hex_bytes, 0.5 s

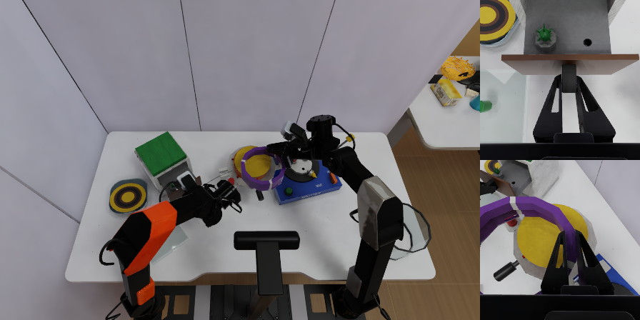R 107 718 493, -83 44 34, 39 1 92, 11. L -154 829 385, -46 64 61, 80 0 61, 14. Camera 943, 2 85 53, 100 -2 0

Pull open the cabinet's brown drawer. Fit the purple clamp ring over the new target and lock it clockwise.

8E99379397DC7FE80FFFF800800800800800800FFF
